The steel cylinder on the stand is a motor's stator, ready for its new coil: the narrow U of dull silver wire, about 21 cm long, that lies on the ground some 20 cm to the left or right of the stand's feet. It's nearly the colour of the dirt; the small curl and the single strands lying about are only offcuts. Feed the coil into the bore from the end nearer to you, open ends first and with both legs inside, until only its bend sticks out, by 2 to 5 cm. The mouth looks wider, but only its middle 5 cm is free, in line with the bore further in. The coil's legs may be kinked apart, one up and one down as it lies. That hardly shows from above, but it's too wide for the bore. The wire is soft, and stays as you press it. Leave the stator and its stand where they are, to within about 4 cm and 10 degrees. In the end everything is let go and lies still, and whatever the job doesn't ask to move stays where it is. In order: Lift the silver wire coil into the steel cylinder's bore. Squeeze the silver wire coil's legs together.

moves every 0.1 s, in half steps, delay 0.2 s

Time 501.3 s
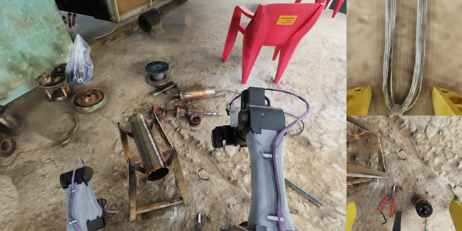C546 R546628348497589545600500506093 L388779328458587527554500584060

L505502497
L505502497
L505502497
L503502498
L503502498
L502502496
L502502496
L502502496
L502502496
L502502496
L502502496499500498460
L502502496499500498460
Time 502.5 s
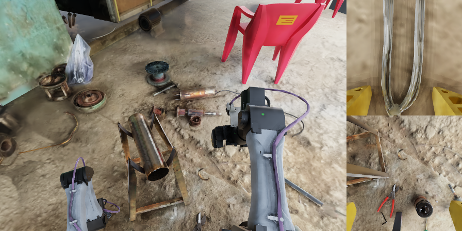C546 R546628348497589545600500506093 L388779329458587527554500584060

L502502496499500498460
L502502496499500498469
L502502496499500498469
L502502496499500498470
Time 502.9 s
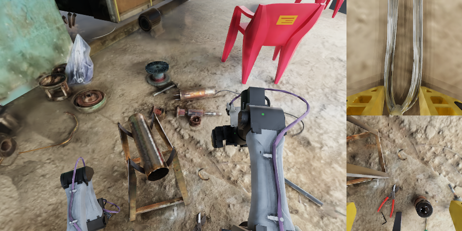C546 R546628348497589545600500506093 L388779329458587527554500584032

L502480496
L502458496
L503424498499502498490
L499392514503504501490
L492366537509508504490
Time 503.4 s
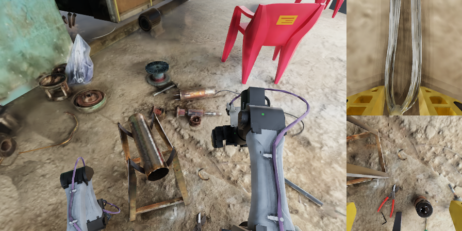C546 R546628348497589545600500506093 L390776323460589522555503584031

L486354555516512507490
L491356552516516507490
L497362539510520506490
L501382530508518505490
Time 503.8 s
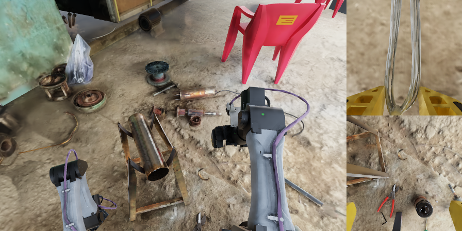C546 R546628348497589545600500506093 L391757325461589525558502582030

L501398525505518504490
L499434522505512504490
L498462517505508504490
L498480513505506504490
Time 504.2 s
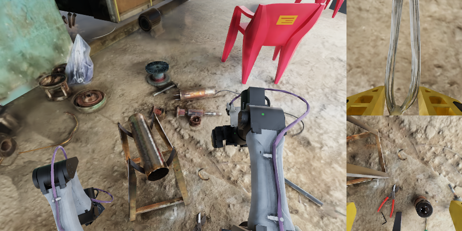C546 R546628348497589545600500506093 L391742327463588529563501577030

L495480519506504503490
L492478526510504506490
L491476528510502506490
L489476529511502507490
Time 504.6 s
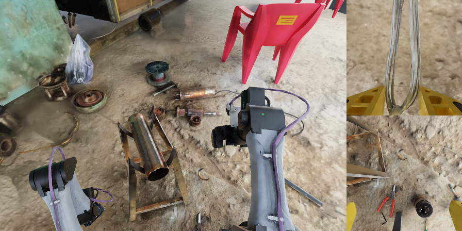C546 R546628348497589545600500506093 L392742325465590527565503576030

L490478527510502506490
L491486517508500505490
L494492510
L495496508
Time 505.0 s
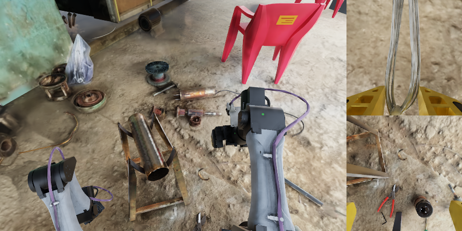C546 R546628348497589545600500506093 L392740328464588530566501575030

L494496506
L494496506
L496496505
L497498502
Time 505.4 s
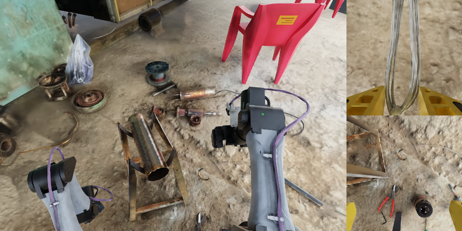C546 R546628348497589545600500506093 L392739328463588531566501575030

hold
hold
hold
hold
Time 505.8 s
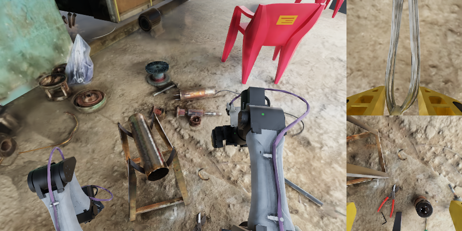C546 R546628348497589545600500506093 L391739329463587532566500575030

hold
hold
hold
hold
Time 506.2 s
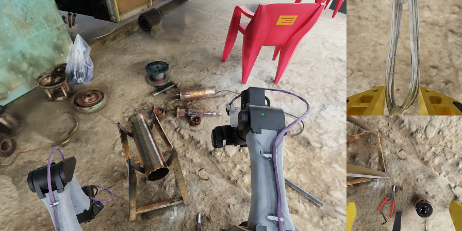C546 R546628348497589545600500506093 L391739329462587532566501576030

L503478501499504498490
L505454501501508497490
L510428501500514496490
L518422494496518493490
L522450482489518490490
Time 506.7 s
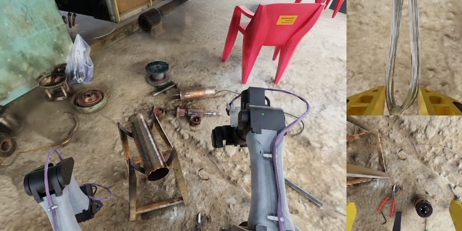C546 R546628348497589545600500506093 L390731332460584537566499575030

L529460471483520487490
L533462465479520484490
L534448466482522485490
L530436473486522485490
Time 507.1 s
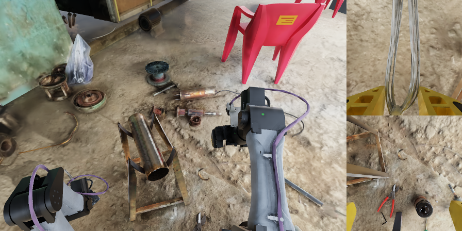C546 R546628348497589545600500506093 L391718333462583541572498570030

L530438476485524486490
L529436478484524484490
L524458486485520486490
L523454489486520485490
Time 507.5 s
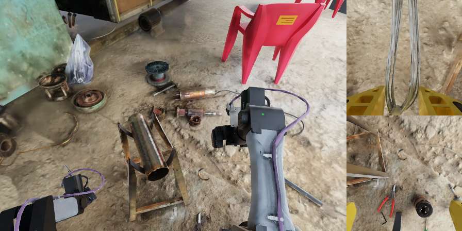C546 R546628348497589545600500506093 L393705332467583544577497563030

L525448488486520485490
L524426493492522486490
L519436501497518488490
L522436498495520487490
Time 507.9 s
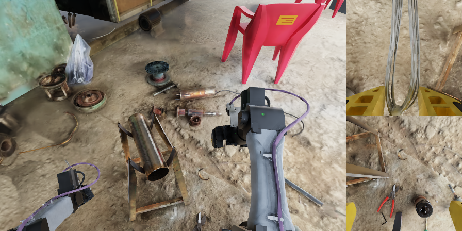C546 R546628348497589545600500506093 L395696331471585544582498558030

L528438493491522484490
L529420494494524485490
L534406499498526485490
L539406496500528484490
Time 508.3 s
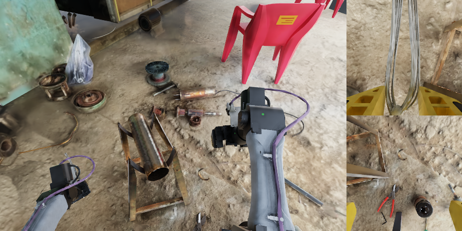C546 R546628348497589545600500506093 L396685332476586545586497552029

L544420493496530481490
R484500500500500507500 L556426488497532479490
R469500499498500513500 L562426487496534477490
R463500501498500517500 L564430486497534476490
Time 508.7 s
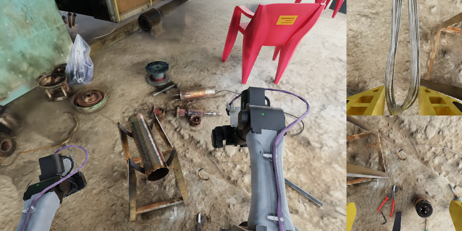C546 R546628348497589545600500506093 L399671333483586549590494542029

R440498500497498527500 L575428489499536475490
R426498500497500534500 L582428486500538472490
R421498500495500535500 L585434487500538472490
R416498499496500540500 L590432487502540471490
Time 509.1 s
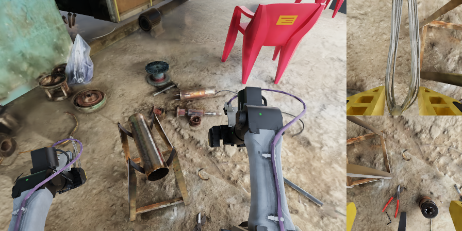C546 R540628349490589545600508506093 L406661332494587550594489531029

R412498501495500542500 L593432485503542470490
R415498501495502542500 L590434484502540471490
R411494503496502544500 L596438481501540469490
R408492505497502546500 L602442477500538468490
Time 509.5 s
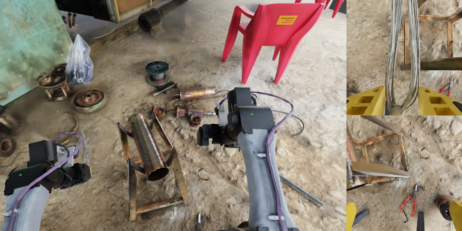C546 R529629348476588542597524506093 L415652332508586551597481516029

R412488505499500542500 L597450475500536468490
R411484503500500544500 L602456472497532467490
R410480504502502543500 L605458469498530464490
R413476502502502543500 L605460469498528464490
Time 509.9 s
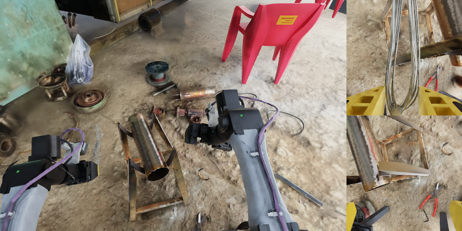C546 R517630349462584539592540504093 L426646330523584549596474501029

R414472500505502544500 L604464464497524463490
R415468501505502544500 L606466463497520463490
R415468501505500544500 L608468462495520464490
R413466502506500545500 L600474465495516464490
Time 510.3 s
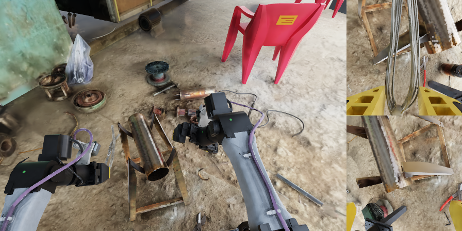C546 R506631349449578538584554502093 L440643326537582544593465488029

R420466503505500544500 L588482472494512466490
R429464502505500541500 L574488480493510469490
R441460502507500535500 L564488486494510474490
R449462500507498531500 L555484491496508474490
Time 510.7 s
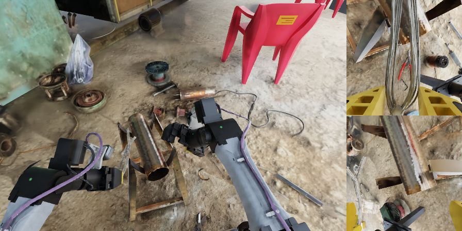C546 R495632350438569537574567499093 L453642321547579539588456482029

R457462498508498525500 L551484491497508476490
R463464496509496523500 L545484490498508478490
R469466495507496519500 L541484490498508480490
R471466494507496519500 L539484491498510480490
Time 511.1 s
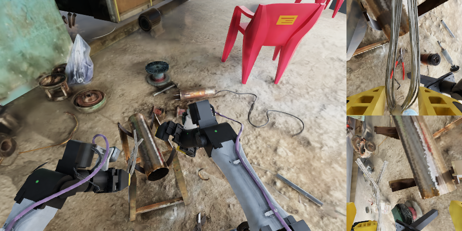C546 R489631351433563538568573498093 L458642320552577538585451482029

R473468493506496518500 L539486491499510482490
R472472491506494518500 L538488489499510482490
R476472491506494515500 L533488490497510483490
R481472491508494514500 L525486495498508485490
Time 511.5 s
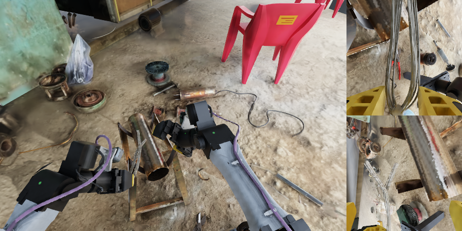C546 R487630351430561538565576497093 L461642319554575537584449481029

R485472490509494511500 L520484495499506487490
R487472489508494509500 L520486495499508487490
R487470489508494509500 L520486495499508487490
R487470489508494509500 L520486495500508488490
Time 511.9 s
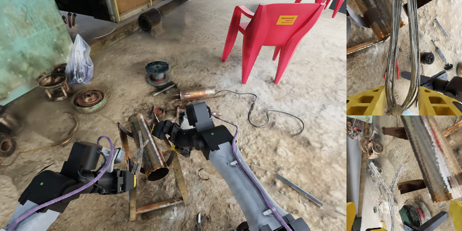C546 R486631351429560538564577497093 L462642319555575536583448482029

R489474490507496508500 L518488494500508488490
R494482494506498506500 L513490495499506491490
R496492498 L510492497499504494490
L505496497
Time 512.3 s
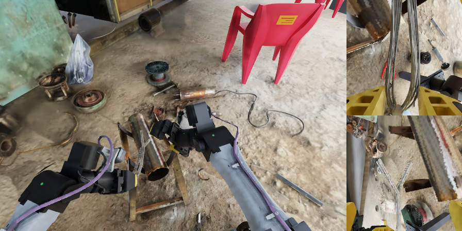C546 R485627350426556539561579501093 L464641319559573535581445480029

R500504500
R500506500
R500506500
R500504500
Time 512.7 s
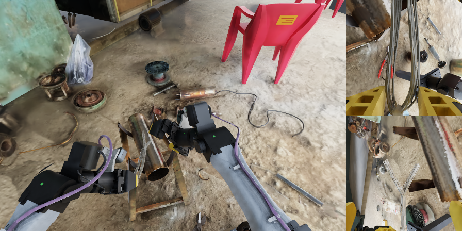C546 R485626350426554539560580502093 L464640318560572534580443479029

hold
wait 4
R487510510
R472518516499498498500
R458530527
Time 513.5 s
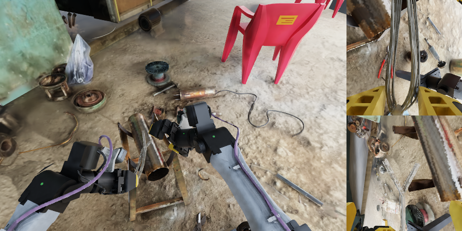C546 R484626350426555539560580502093 L464640318561572534579443479029

R453540539
R465538539501504497500
R473530537502506496500
R479522535505508497500
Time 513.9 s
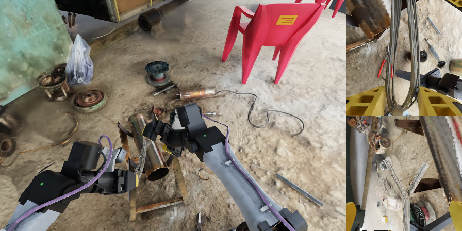C546 R476631351424555534560580503093 L464640318561572534579443479029

R478522534505508497500
R482524532502508496500
R488522528502508496500
R492520526501506497500
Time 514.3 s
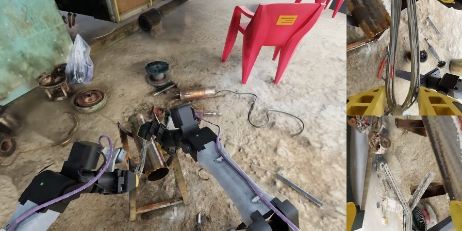C546 R472633353423554535559581505093 L464640318561572534579443479029

R492520526501506497500
R489524525500506496500
R486526524500506496500
R490524522500506496500
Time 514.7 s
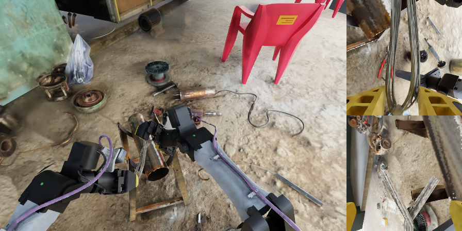C546 R471634355423554535559581504093 L464640318561572534579443479029

R496518521501506495485
R499516519501506495485
R501516518501506495492
R501514518500506496500
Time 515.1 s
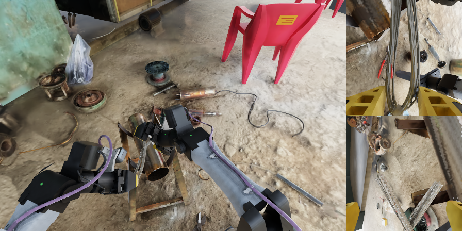C546 R469635355424554535559581504079 L464640318560572534580443479029

R501516518500506496500
R501514513
R502506508502504499460
R502500503502502499460
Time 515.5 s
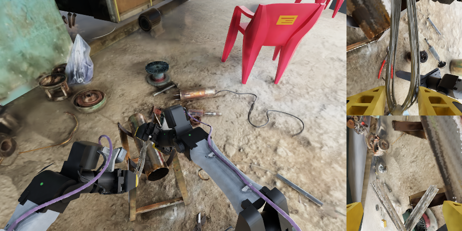C546 R469637357425556536561580503079 L464640318560572534580443479029

R501500502500500500460
R499498498500498500460
R498498497498498501469
R499500494498498501492
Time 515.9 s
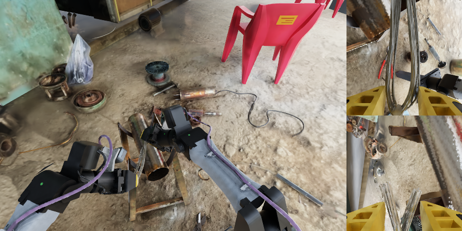C546 R470637358427556539561579503009 L464640318560572534580443479029

R499500494498496501494
R499500494500496500495
R499500494500496500495
R499500494
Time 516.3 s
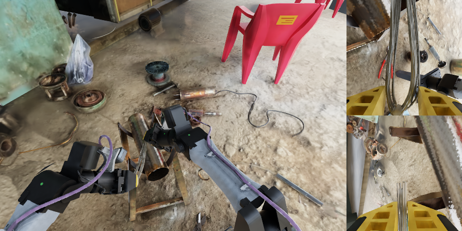C546 R470637358426555539561579502005 L464640318560572534580443479029

R499500494
R499500494
R499500494
R500500496
R500500496
R500500496
R500500496
R500500496
R500500496
R500500496
R500500496
R500500496
hold
R500500496500498500536
R500500496500498500536
R500500500498502501524
R505500509497510499500
R506500510497510499500
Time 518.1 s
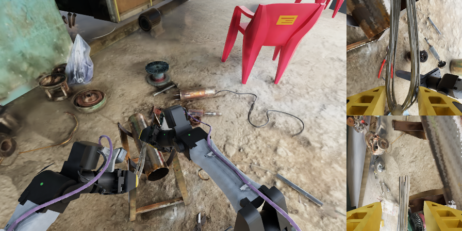C546 R469637356424555535561579507040 L464640318560572534580443479029

R506500510497510499500
R524486502498510501500
R543472491500510500500
R568460481499508498500 L505502497501498502490
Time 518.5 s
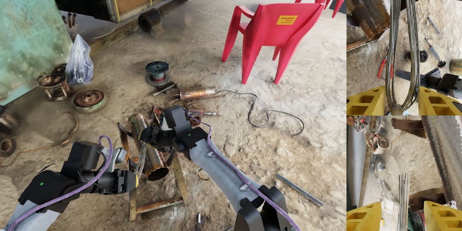C546 R469637356424555535560580505040 L464640318560572534580443479029

R584454474 L510502494
R580458474500500500500 L512502493499494503490
R576468472496494500500 L520506486499488505490
R578476471494488501500 L524508481496480509490
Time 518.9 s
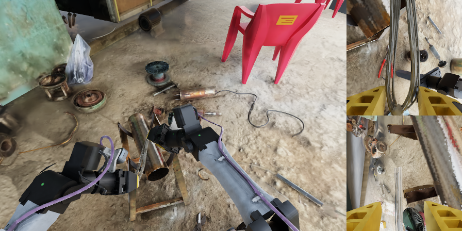C546 R480633354427557539561579500040 L466640317560573533580444479029

R581480471494488501500 L527510479496476509490
R581484468492486502500 L529512478495466512490
R579486465492482502500 L532514479496458514490
R575490465492482502500 L534514482497454515490
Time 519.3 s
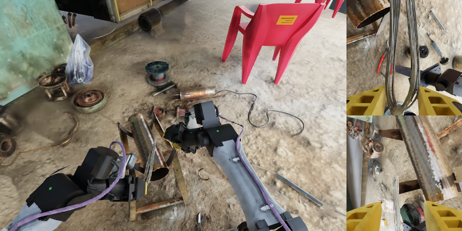C546 R495632353428560536562578495040 L473642311556577532583447482029

R565498469490480503500 L539514487497446518490
R554508470486480504500 L541514487498440520490
R539506475487482505500 L528512488498444517490
R519498477491486505500 L521518485497442523490
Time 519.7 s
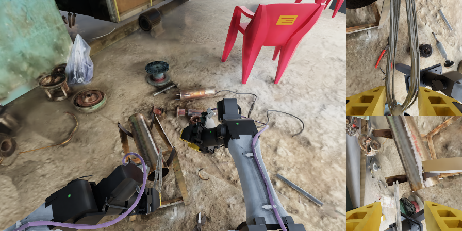C546 R508632351428562531563577494040 L485644304546582534588454493029

R502492480497488506500 L517520481496442525490
R495488487500490507500 L513520483499448526490
R495488491500494507500 L512530477500450528490
R495488496500496507500 L506536478500448532490
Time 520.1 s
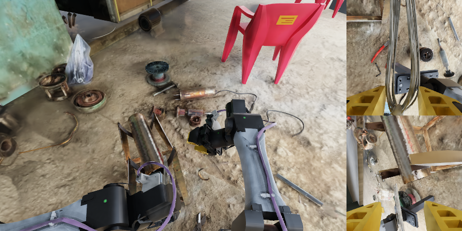C546 R511633349427563527564577495040 L496646297534587537591460512029

R495488496498496508500 L495530487503458528490
R496490498499496505500 L487544494505464527490
R498494501 L476554498506468526490
R500500500 L473572505508474525490
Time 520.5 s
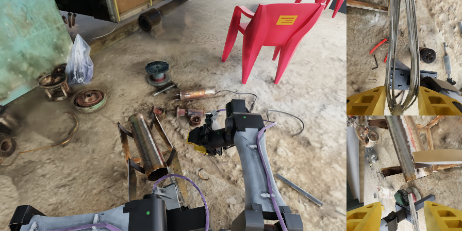C546 R511631348425561525562578497040 L504650292523590537590466529029

L470582508510482524490
L462570515510486522490
L463566517511490519490
L469560518512492516490
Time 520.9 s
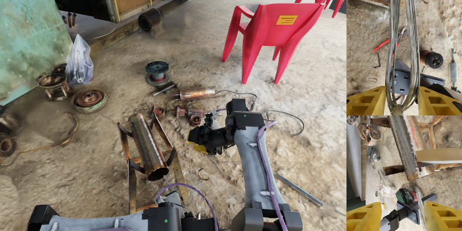C546 R510631348424560524562579497040 L504660291515592536589471536029

L467560519513494518490
L466554520513494518490
L466542520513494518490
L465538519513494518490
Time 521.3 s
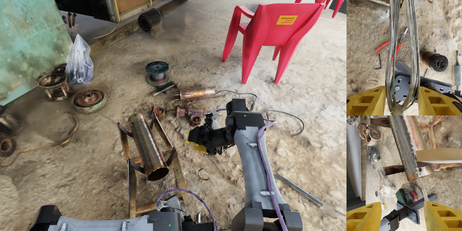C546 R510631348424560524562579497040 L504666291515592536588471537029

L462538518511494519490
L460540519512494521490
L457542518512494521490
L457542518512494521490
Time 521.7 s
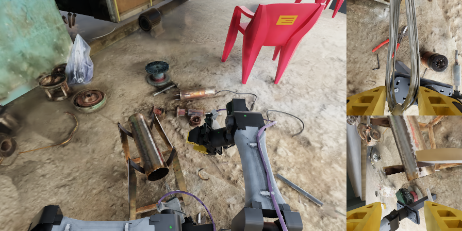C546 R510631348424560524562579497040 L505669291516592537588470537029

L457540518512494521490
L457532518512494521490
L459526517512494521490
L457524518510494522490
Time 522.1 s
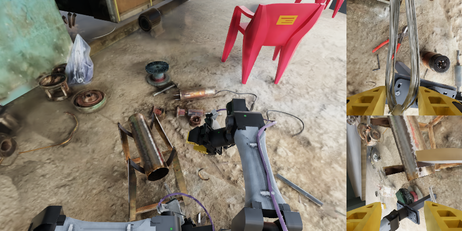C546 R510631348424560524562579497040 L505672291516592537588469537029

L456524519511494523490
L455524517511494523490
L459520517509496520490
L466512513507496517490
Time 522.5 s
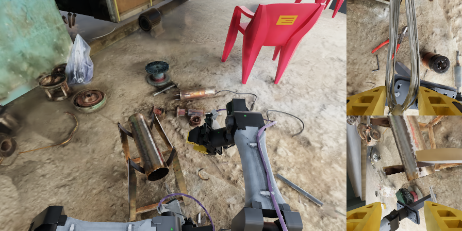C546 R510631348424560524562579497040 L505673292515591538588470537029

L475504508505498513490
L482502506502498508490
L489502502
L496500500
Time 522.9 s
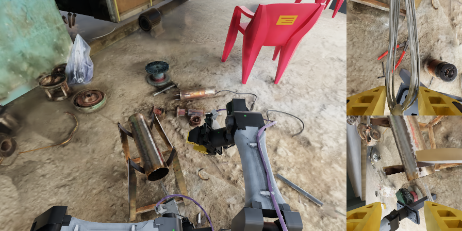C546 R510631348424560524562579497040 L501674293508591542589475537029

hold
hold
hold
hold
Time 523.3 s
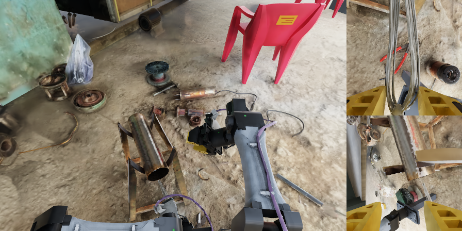C546 R510631348424560524562579497040 L500675293507591542589476538029

hold
L500498504500504500490
L498494508
L496490516500508500490
L495488519500510500490
L493486523498512501490
L494484525497512499490
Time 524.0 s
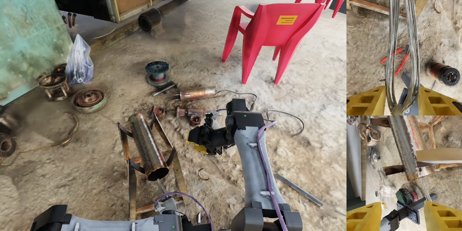C546 R510631348424560524562579497040 L499675296505591542590477538029

L492484530497512499490
L489484532496512498490
L485484541495512499490
L485484550493512500490
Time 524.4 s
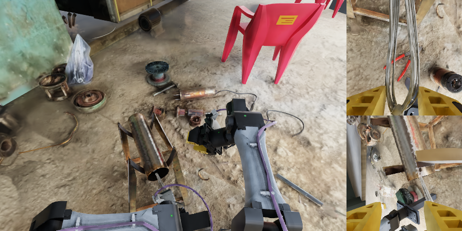C546 R510631348424560524562579497040 L496675302501591542591481537029

L484484560493512500490
L486484566493514500490
L499484545494516497490
L503482549494516494490
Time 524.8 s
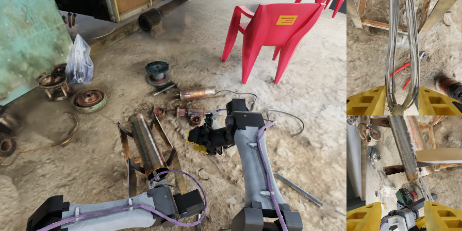C546 R510631348424560524562579497040 L489675313495592540592488538029

L505482555494514494490
L507482556496512493490
L506484561497510495490
L507492556496510498490
